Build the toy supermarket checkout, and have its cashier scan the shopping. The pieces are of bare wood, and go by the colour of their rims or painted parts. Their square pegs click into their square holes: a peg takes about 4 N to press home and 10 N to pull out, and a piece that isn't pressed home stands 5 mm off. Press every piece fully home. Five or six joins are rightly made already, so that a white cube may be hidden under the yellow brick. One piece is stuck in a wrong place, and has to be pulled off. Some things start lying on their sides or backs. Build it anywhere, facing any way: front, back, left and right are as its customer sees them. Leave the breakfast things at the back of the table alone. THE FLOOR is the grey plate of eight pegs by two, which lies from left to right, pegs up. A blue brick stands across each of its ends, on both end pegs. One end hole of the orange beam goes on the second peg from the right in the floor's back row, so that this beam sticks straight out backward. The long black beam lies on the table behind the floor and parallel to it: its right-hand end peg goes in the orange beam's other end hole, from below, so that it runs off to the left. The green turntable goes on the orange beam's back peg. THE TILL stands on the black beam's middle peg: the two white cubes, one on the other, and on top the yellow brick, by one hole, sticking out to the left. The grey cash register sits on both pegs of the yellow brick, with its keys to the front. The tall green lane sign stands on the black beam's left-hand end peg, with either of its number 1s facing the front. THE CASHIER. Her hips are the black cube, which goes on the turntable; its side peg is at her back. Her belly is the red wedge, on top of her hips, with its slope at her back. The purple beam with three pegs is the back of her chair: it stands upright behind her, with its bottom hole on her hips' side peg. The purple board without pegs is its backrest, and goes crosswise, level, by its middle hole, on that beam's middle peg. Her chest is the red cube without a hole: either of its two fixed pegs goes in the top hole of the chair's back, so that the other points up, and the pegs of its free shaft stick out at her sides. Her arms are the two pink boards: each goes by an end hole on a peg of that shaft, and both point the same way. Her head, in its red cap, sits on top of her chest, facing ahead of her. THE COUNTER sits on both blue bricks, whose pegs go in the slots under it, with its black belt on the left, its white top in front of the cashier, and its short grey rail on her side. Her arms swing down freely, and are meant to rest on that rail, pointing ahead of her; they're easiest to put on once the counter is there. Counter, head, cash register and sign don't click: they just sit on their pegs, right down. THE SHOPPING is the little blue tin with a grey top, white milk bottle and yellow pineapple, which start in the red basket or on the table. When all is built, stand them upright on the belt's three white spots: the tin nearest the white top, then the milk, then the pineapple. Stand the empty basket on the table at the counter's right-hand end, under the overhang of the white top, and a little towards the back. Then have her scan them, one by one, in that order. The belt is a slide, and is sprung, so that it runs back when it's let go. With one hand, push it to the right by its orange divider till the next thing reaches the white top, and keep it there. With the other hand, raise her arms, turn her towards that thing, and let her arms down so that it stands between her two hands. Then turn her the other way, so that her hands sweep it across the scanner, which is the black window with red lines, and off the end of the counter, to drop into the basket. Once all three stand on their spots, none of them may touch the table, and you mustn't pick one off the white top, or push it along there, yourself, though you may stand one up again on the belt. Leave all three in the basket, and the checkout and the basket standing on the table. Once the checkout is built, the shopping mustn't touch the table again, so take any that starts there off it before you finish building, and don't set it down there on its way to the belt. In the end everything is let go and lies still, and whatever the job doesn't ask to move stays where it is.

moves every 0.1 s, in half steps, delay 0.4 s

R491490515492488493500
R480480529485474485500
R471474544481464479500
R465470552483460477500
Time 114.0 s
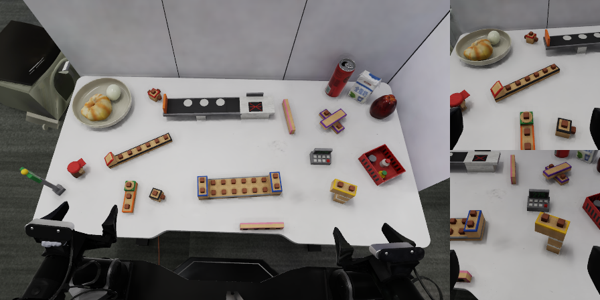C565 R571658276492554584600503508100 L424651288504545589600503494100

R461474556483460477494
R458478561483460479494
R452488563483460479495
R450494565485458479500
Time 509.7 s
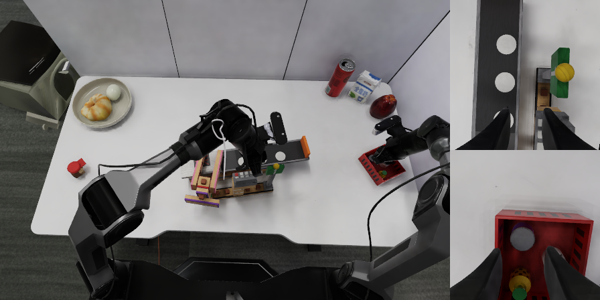C565 R616700336492599515588500547031 L519665324536593509520501402023

L455502543500496498500
L449506543500494500500
L439508550500494500500
L452502541502494498500
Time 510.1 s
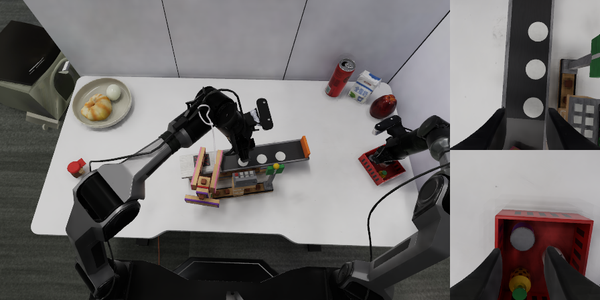C565 R616700336492599515588500547031 L512665334535593512523503403029

L450502541502494498507
L444504541502494498507
L435508544500494498500
L448506535
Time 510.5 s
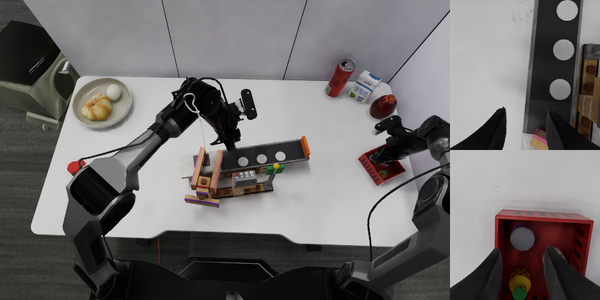C565 R616700336492599515588500547031 L503667341534593513526504403029

L446506531502494498500
L440508532502494498500
L430510536500492500500
L446506529500494500500
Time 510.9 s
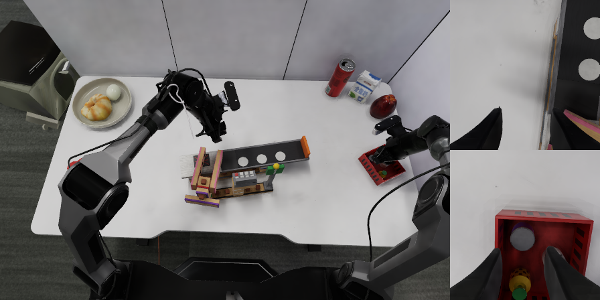C565 R616700336492599515588500547031 L493669348533593514529504404036

L443506525500494498507
L437512522500494498507
L427516524500494500500
L441508522500494500500
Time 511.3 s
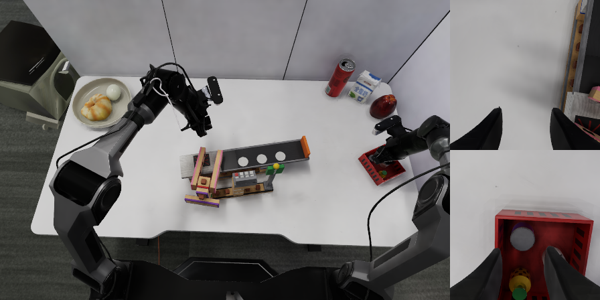C565 R616700336492599515588500547031 L483671353532594516533505406036

L441508518500494498500
L435510516500494498500
L425514515500492498500
L441508514500494498500
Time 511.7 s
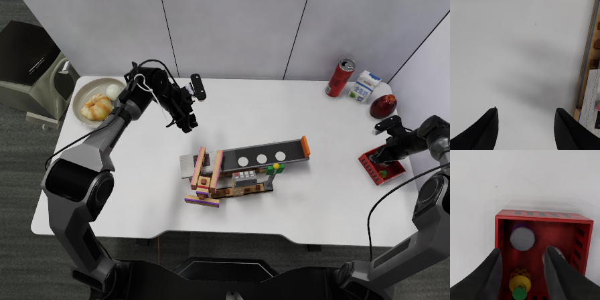C565 R616700336492599515588500547031 L474673357530594516535504406042

L438508510500494498508
L432510508500492498508
L424516507500492498500
L440510506500492498500
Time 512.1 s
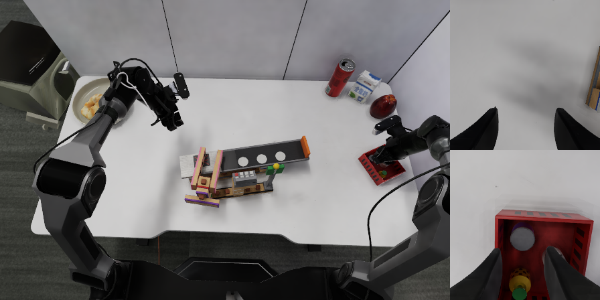C565 R616700336492599515588500547031 L461676360529594516539504408042

L440510502500494498500
L434510498500492498500
L422514497500492498500
L438510500500494498500
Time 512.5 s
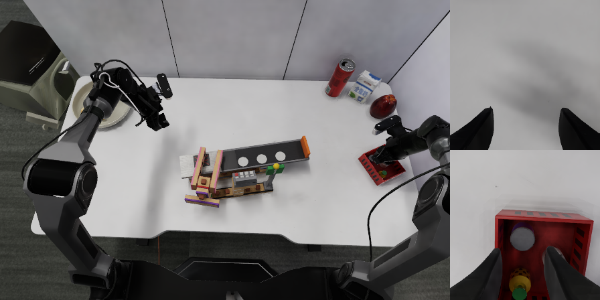C565 R616700336492599515588500547031 L451679361528595516542503409050

L440510496500494498507
L435512490500492498507
L425516485498490498500
L439510490500492498500
